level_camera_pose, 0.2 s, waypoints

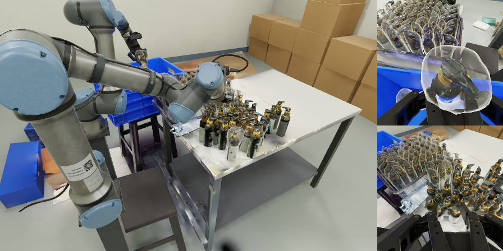R 119 463 802, 20 68 71, 96 0 -26, 43. L -302 539 1430, 48 71 -52, -73 0 -68, 41. Camera 761, 0 59 80, 100 0 0
R530616450520568571596500474043 L425635607548571448427500432041

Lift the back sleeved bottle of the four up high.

R540624436528569567592500462043 L423651609548571448426500433001
